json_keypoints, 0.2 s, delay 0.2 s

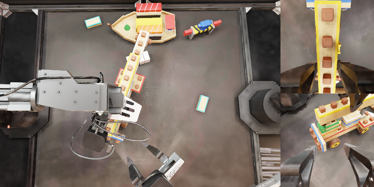R -131 26 195, 61 62 -50, 71 -70 0, 50. L 9 81 178, 0 -2 -100, 33 94 -2, 31. Camera -29 15 697, 13 0 -99, -1 -100 0
{"right": {"points": [-203.7, -47.6, 254.8, -155.6, 50.9, 194.9, -106.1, 2.0, 194.6]}, "left": {"points": [8.9, 83.4, 297.5, 17.5, 105.6, 177.1, 0.5, 57.2, 178.0]}}

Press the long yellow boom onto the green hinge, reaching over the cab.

{"right": {"points": [-203.6, -47.7, 255.0, -156.0, 51.2, 195.1, -105.7, 1.6, 194.8]}, "left": {"points": [9.0, 83.8, 294.1, 12.3, 91.7, 174.0, 5.7, 72.8, 174.2]}}
